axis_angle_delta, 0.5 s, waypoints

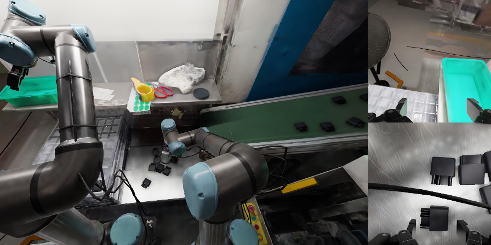R 427 89 63, -3 -7 -100, 31 95 -8, 63. L 419 691 604, -3 65 -76, 96 23 16, 88. Camera -76 27 949, 68 0 -74, 4 -100 3

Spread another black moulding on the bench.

right position: 0.1 0.2 0.5; rotation: 0.42 -0.70 0.58 0.6; gripper: 6.3
left position: 0.0 0.0 0.0; rotation: 0.93 -0.33 0.17 0.1; gripper: 8.7
